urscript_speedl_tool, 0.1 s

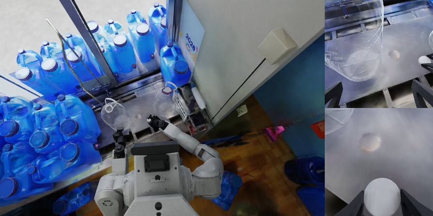R -125 1448 414, -60 69 42, 57 0 82, 45. L -303 1236 269, -8 61 79, 100 1 9, 89. Camera 1518, -1 94 35, 100 1 0

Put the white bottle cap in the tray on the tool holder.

speedl(in_tool([0.052, 0.003, -0.190, -0.10, 0.07, 0.14]), a=5) # right
rq_move(159) # right
speedl(in_tool([0.000, 0.000, 0.000, 0.00, 0.00, 0.00]), a=5) # left
rq_move(3) # left
